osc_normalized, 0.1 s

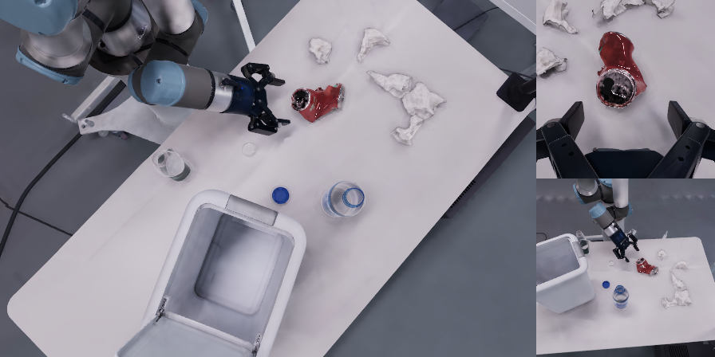R 330 303 69, 17 75 -64, 98 -22 0, 87. Camera 573 177 935, -11 4 -99, 33 94 0

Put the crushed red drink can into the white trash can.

[0.013, 0.057, -0.054, 0.000, 0.000, 0.000, -1.00]
